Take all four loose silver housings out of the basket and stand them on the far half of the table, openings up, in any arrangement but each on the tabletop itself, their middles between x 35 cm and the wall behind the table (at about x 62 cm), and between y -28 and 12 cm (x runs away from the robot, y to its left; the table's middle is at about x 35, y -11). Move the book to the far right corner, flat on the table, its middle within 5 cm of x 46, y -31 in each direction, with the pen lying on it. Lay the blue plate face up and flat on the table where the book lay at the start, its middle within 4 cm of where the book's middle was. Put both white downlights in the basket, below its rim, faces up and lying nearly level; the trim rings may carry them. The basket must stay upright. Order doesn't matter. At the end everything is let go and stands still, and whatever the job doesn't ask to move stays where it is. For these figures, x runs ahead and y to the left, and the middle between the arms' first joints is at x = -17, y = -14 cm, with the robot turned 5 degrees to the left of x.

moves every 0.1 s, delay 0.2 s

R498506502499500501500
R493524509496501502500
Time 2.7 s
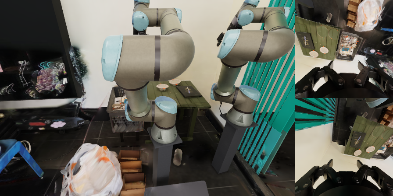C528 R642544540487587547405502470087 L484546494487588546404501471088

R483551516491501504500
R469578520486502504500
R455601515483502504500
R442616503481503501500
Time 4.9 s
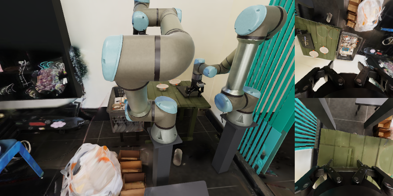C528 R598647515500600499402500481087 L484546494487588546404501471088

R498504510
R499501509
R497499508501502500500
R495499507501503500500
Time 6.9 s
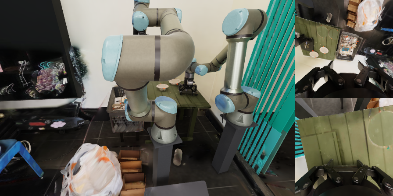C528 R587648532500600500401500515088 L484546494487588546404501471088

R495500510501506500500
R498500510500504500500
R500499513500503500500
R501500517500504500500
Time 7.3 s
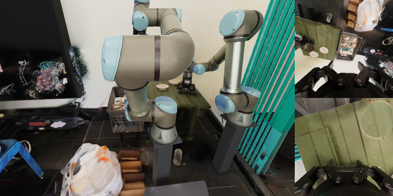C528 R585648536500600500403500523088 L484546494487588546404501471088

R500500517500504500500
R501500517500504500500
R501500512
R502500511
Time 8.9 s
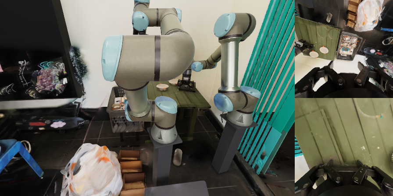C528 R588648554500600499404500529088 L484546494487588546404501471088

R502500506
R502500505
R501494501
R499489497
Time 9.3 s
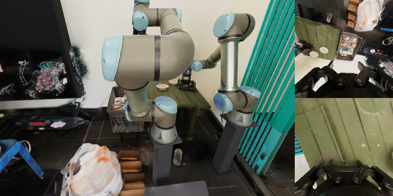C528 R589648556500600499404500529088 L484546494487588546404501471088

R498484495
R498490497
R499495499
hold
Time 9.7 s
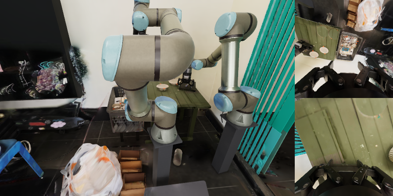C528 R588645554500600499404500529088 L484546494487588546404501471088

hold
R502489506502499500500
R507460518504497501500
R516419530508495501500
R526380534511493500500
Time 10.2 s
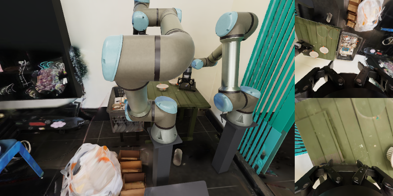C528 R589640556500600501404500527088 L484546494487588546404501471088

R536353525513491499500
R526401512509493499500
R529397499509494498500
R534388485510493497500
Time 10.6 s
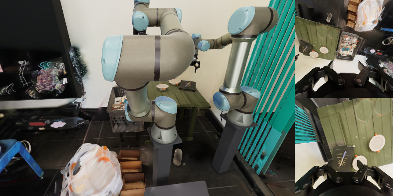C528 R600594566499599516402497518088 L484546494487588546404501471088

R530400486509495498500
R526419476508495497500
R523430472506496497500
R523428471507496497500
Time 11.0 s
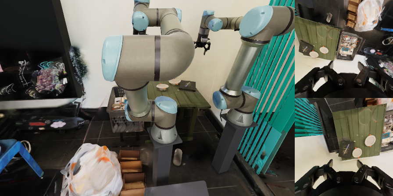C528 R610558559501596527401499510088 L484546494487588546404501471088

R510471486503498499500
R502494497
hold
hold
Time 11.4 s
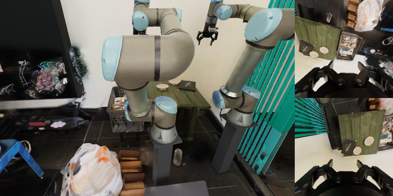C528 R615546554502595531400500507088 L484546494487588546404501471088

hold
L500502503
L499506511498500500500
L499514523497501500500
L497522535495501500500
L496532545494501500500
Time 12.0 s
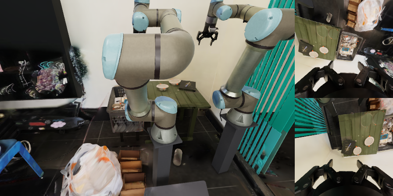C528 R615546554502595531400500507088 L484548498487589544404500471088

L494543552492501500500
L493553558491502499500
L490564560490502499500
L487575560490502499500
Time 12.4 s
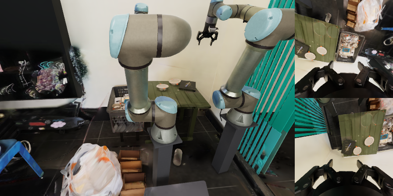C528 R615546554502595531400500507088 L482562516488592536404498473088

L485586556490502499500
L484594550489503498500
L483601543489503497500
L483606534489502497500
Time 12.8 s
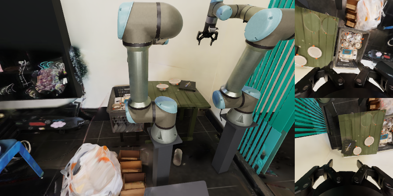C528 R615546554502595531400500507088 L476597539491597522403496477088

L483608525490502497500
L485606516490502497500
L486601508491502496500
L488593500492501497500
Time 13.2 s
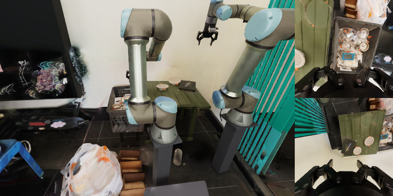C528 R615546554502595531400500507088 L470637547496599509402497480088

L490582496494501497500
L493568493495501498500
L495550493496501498500
L497530495
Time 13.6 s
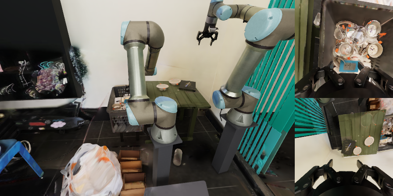C528 R615546554502595531400500507088 L467663546499600502402499481088

L498513498
L499503500
hold
hold
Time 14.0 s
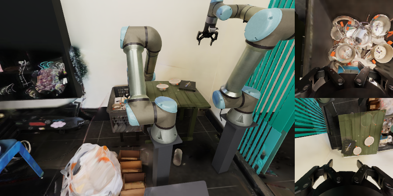C528 R615546554502595531400500507088 L466670545500600500402500482088

hold
L501507497
L501512495
L501516494
L501510496
L501508494
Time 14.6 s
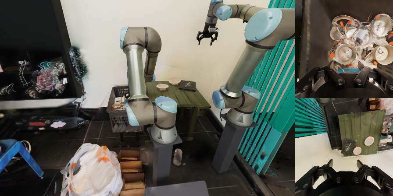C528 R615546554502595531400500507088 L466674544500600500402500482088

L502505491
L502506490
L502506490
L501505492
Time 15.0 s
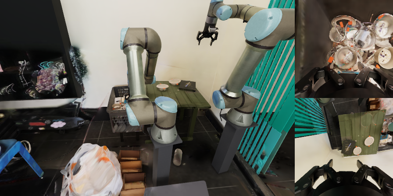C528 R615546554502595531400500507088 L467676541500600500402500482088

L501505492
L501504493
L501503496
L501502496
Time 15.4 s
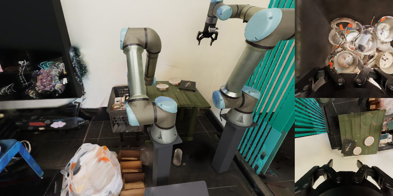C528 R615546554502595531400500507088 L467678538500600500402500482088

L501503496
L501502496
L501501499500500500460
L500500500500500500460
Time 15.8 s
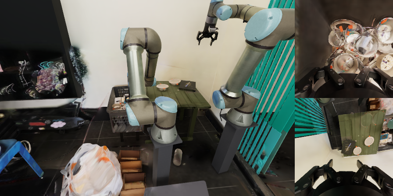C528 R615546554502595531400500507088 L468679537500600500402500482088

L500500500500500500460
L500500500500500500460
L500494500500500500460
L500488500500500500460
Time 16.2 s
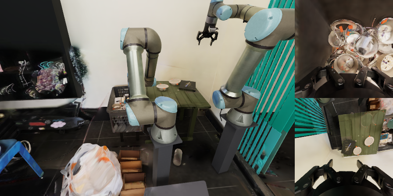C528 R615546554502595531400500507088 L468679537500600500402500482080

L500483500
L500487500
L500493500
L500498500
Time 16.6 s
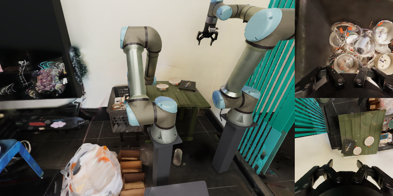C528 R615546554502595531400500507088 L468675536500600500402500482080

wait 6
L504491506
L512468518500504500490
L524439531500507500490
L532419535500510500490
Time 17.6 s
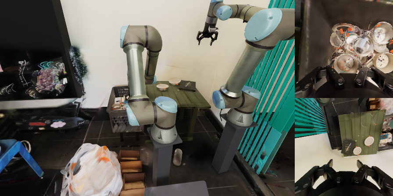C528 R615546554502595531400500507088 L469671538500600500402500482080

L533420529500509500490
L524441518500507500490
L512472507500503500490
L503493501
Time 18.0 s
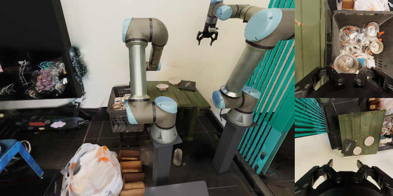C528 R615546554502595531400500507088 L480643549500600500400500494080

hold
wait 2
L505500508500502500490
L517499527500507500490
L535498553500513500490
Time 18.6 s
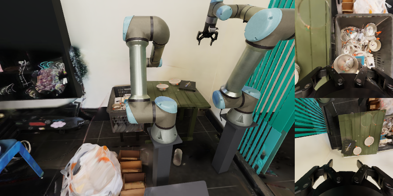C528 R615546554502595531400500507088 L482641552500600500400500496080

L553498573500519500490
L569499584499522500490
L581501583499524500490
L587503576499524500490
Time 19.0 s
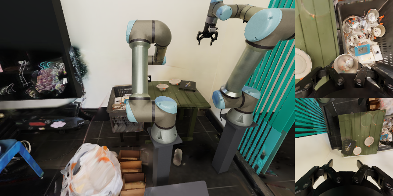C528 R615546554502595531400500507088 L502640578500600500402500520080

L583505562500522500490
L569505546500518500490
L545505527499511500490
L521504511499505500490
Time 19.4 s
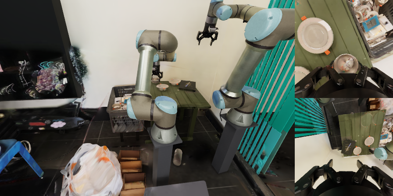C528 R615546554502595531400500507088 L528640599500600501410500543080

L505503502
L500502499
hold
hold
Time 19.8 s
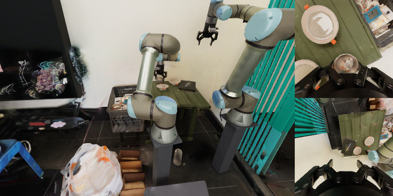C528 R615546554502595531400500507088 L533641602500600500412500547080

L500506500
L500510500
L500513500
L500512500
L500508500
L500507499
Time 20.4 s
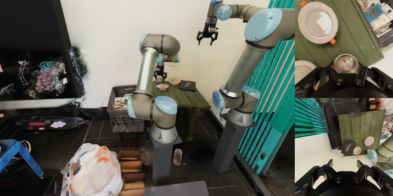C528 R615546554502595531400500507088 L533644602500600500412500547080

L500507499
L500506499500500500514
L500503500500500500508
L500501500500500500508
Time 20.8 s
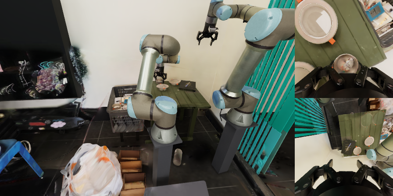C528 R615546554502595531400500507088 L533646602500600500412500547082

L500501500500500500505
L500495500
L500489500
L500483500
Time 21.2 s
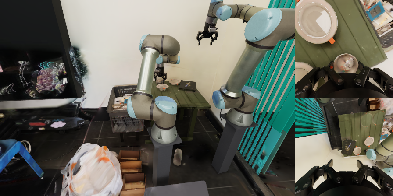C528 R615546554502595531400500507088 L533646602500600500412500547088

L500481501
L500484501
L500491500
L500496500
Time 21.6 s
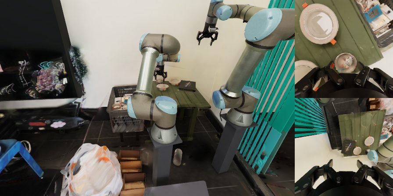C528 R615546554502595531400500507088 L533641602500600500412500547088

hold
L500498501
L500498501
hold
hold
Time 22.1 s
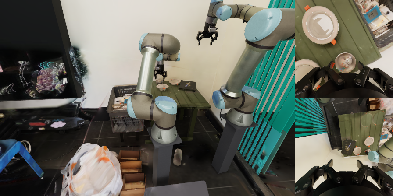C528 R615546554502595531400500507088 L533640602500600500412500547088

hold
L495498496
L480495484500498500500
L460491467500496500500
L444488450500494500500
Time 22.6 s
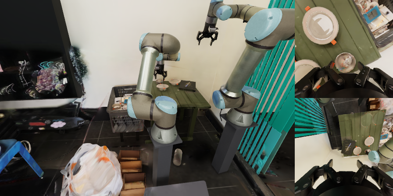C528 R615546554502595531400500507088 L529639598500600500411500545088

L436488436500493500500
L434489426500492500500
L439492421500492500500
L448495425500493500500
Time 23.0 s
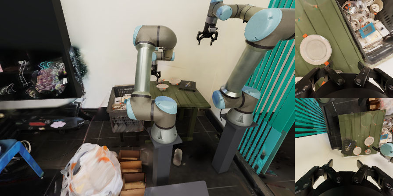C528 R615546554502595531400500507088 L509635578500600500408500538088

L461498437500495500500
L476499459500497500500
L490500482
L498501496
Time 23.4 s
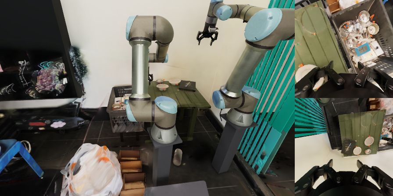C528 R615546554502595531400500507088 L493634553500600499405500532088

hold
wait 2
L488512495500499500500
L459540481500496500500
L426571459500493500500
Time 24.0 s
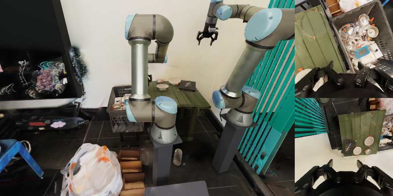C528 R615546554502595531400500507088 L492634553500600500405500531088

L410588437500492500500
L418581429500493500500
L445556443500495500500
L476526472
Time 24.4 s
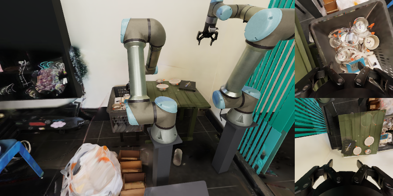C528 R615546554502595531400500507088 L461664531500600500402500522088

L495507493
hold
hold
hold
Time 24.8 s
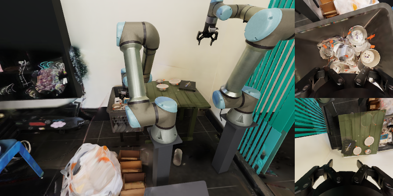C528 R615546554502595531400500507088 L457668526500600500402500521088

L500507499
L500512498
L499516497
L499516496
L499514496
L499510493
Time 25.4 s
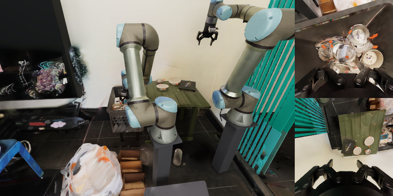C528 R615546554502595531400500507088 L457673526500600500402500521088

L498507490
L497506489
L498506490
L498506491
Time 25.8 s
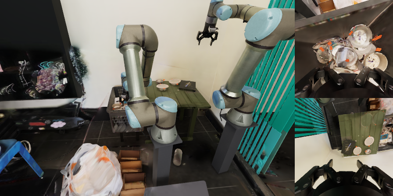C528 R615546554502595531400500507088 L457676523500600500402500521088

L498505492
L498505493
L499503495
L499503495
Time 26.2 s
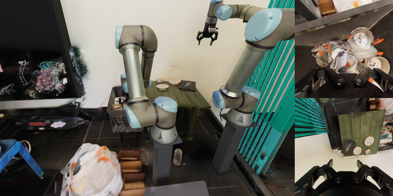C528 R615546554502595531400500507088 L456678520500600500402500521088

L499503495
L499502496
L499501498500500500460
L499500499500500500460
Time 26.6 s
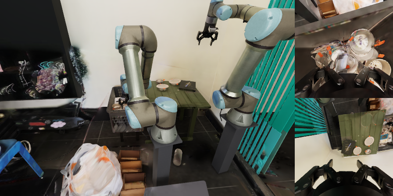C528 R615546554502595531400500507088 L456679519500600500402500521087

L499500499500500500460
L500500499500500500460
L500494499500500500460
L500488499500500500460
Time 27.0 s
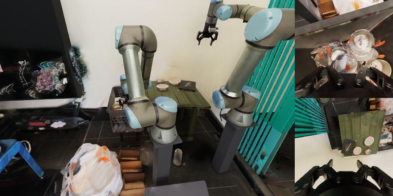C528 R615546554502595531400500507088 L456679519500600500402500521075

L499483500
L499488500
L499494500
L500498501
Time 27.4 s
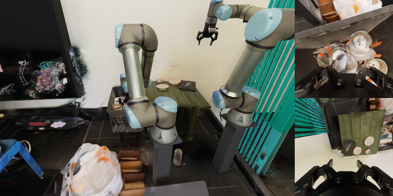C528 R615546554502595531400500507088 L456675518500600500402500521075

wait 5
L503496509500503500490
L512486530500511500490
L526471559500521500490
L542455581500531500490
